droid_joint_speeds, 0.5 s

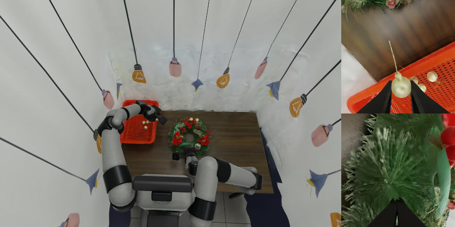R joints -17 60 -78 -129 -31 56 2, 328 -120 44, 67 11 -73, 74 4 68, 0. L joints -86 17 -111 -60 19 -11 -38, 501 98 142, 11 -15 -98, -78 59 -18, 22. Camera -106 -37 1244, 51 3 -86, 4 -100 -1

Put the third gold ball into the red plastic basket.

[0.00, 0.00, 0.00, 0.00, 0.00, 0.00, 0.00, 1.00, 0.04, 0.16, 0.04, 0.08, 0.24, 0.06, -0.23, 0.91]
